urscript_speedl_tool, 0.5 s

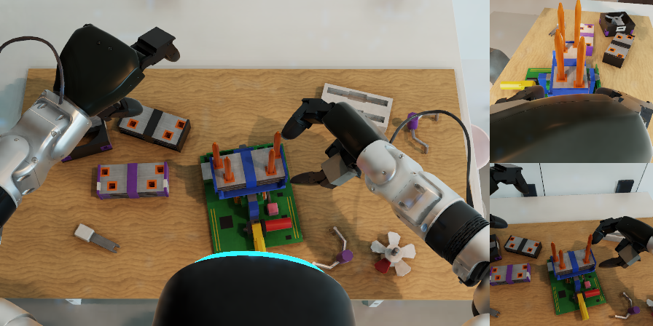R 58 757 324, -86 50 -15, -17 0 99, 55, tips -32 50 137, -33 114 128, -56 40 57. L -114 659 380, 41 85 33, 58 -53 62, 63, tips 8 47 133, 8 121 137, 43 42 57. Camera 859, -1 92 38, 100 1 0

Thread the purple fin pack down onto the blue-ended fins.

speedl(in_tool([0.000, 0.000, 0.000, 0.00, 0.00, 0.00]), a=5) # right
rq_move(88) # right
set_thumb([0.000, 0.000, 0.000]) # right
set_index([0.000, 0.000, 0.000]) # right
set_middle([0.000, 0.000, 0.000]) # right
speedl(in_tool([0.035, -0.125, 0.038, 0.19, -0.13, -0.64]), a=5) # left
rq_move(96) # left
set_thumb([0.000, 0.000, 0.000]) # left
set_index([0.000, 0.000, 0.000]) # left
set_middle([0.000, 0.000, 0.000]) # left
